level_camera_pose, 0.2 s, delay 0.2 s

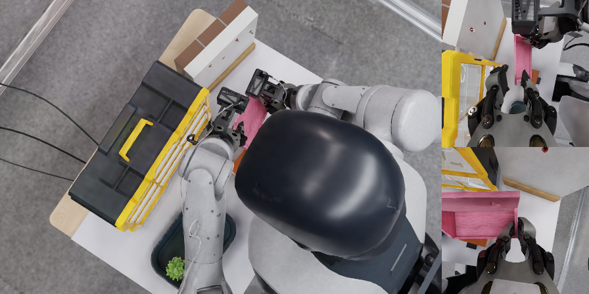R 111 1438 369, -59 76 27, 41 0 91, 5. L 32 1326 272, 25 78 57, 91 0 -41, 25. Camera 1601, 0 99 16, 100 0 0
R528860342441576527541500591005 L508832318525578557591500459025

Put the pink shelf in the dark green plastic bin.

R528859342441576526541500591000 L509835321525579557591500459026
